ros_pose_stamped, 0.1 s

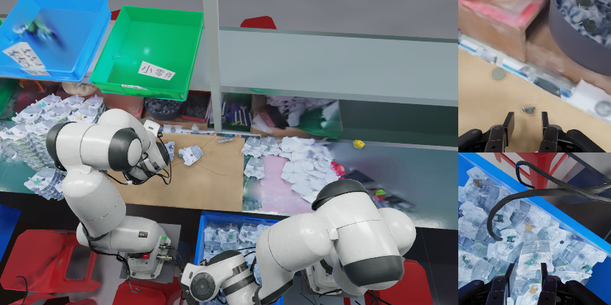R -120 91 67, 1 0 -100, 85 53 0, 35. L 487 475 57, 48 26 -84, 47 -88 0, 38. Camera -49 31 1155, 40 3 -91, 8 -100 0
right_pose: {position: {x: -0.1201, y: 0.0908, z: 0.0671}, orientation: {x: 0.485, y: 0.875, z: 0.000, w: 0.003}}
right_gripper: {position: 0.0348}
left_pose: {position: {x: 0.4870, y: 0.4746, z: 0.0574}, orientation: {x: -0.930, y: -0.234, z: -0.276, w: 0.068}}
left_gripper: {position: 0.0376}

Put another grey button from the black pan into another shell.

right_pose: {position: {x: -0.1200, y: 0.0907, z: 0.0670}, orientation: {x: 0.484, y: 0.875, z: 0.000, w: 0.003}}
right_gripper: {position: 0.0345}
left_pose: {position: {x: 0.4871, y: 0.4762, z: 0.0564}, orientation: {x: -0.929, y: -0.235, z: -0.276, w: 0.070}}
left_gripper: {position: 0.0370}
